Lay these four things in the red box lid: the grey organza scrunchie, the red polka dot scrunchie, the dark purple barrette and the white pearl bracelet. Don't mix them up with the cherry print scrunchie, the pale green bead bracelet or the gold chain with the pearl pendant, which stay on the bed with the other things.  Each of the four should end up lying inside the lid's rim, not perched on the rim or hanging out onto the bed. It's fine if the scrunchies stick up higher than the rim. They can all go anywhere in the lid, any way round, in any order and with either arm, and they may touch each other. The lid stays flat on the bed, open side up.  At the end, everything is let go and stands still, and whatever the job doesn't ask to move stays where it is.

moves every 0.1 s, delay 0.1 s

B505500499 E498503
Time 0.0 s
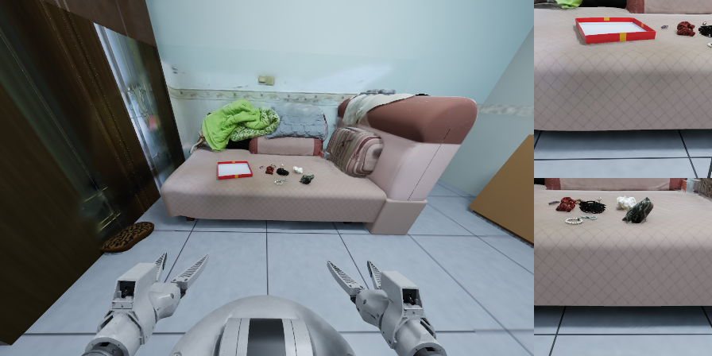C528 R570616330501538592600497501119e552564169 L441613328501536593600499500119e439560166 E500527

B510499497
B515499495
B519498495
B521498494
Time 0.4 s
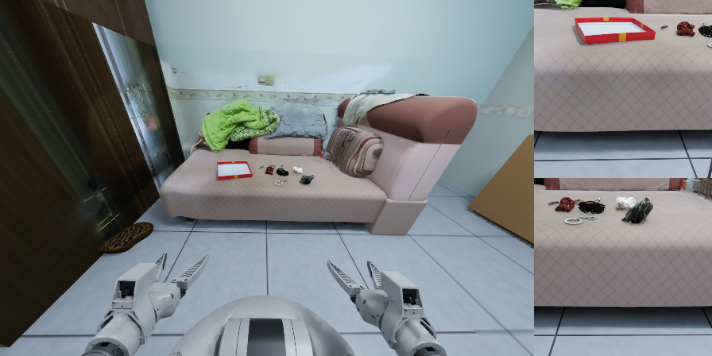C529 R571619328501538592600497500119e552566167 L442615327501536593600499499119e440562164 E500527

B521497494
B522497494
B522497494
B522497494
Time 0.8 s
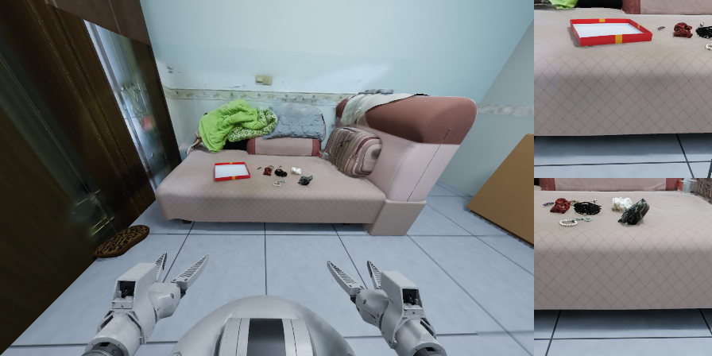C529 R574618326501538592600497500119e555565165 L445614325501536593600499499119e443561162 E500527

B522497494
B521496494
B521496494
B521496494
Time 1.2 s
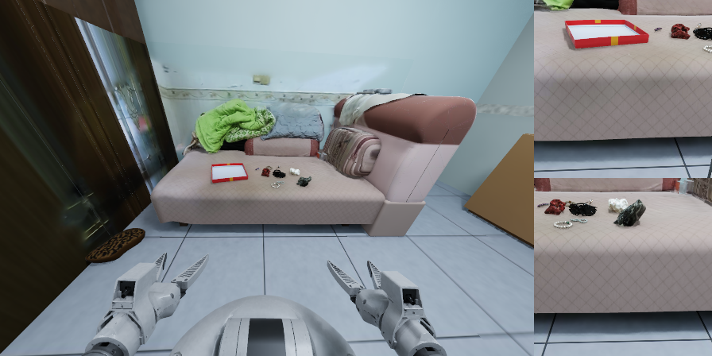C529 R571618329501538592600497501119e553565168 L442615328501536593600499500119e441561165 E500527

B522497494
B522497494
B522497494
B522497494
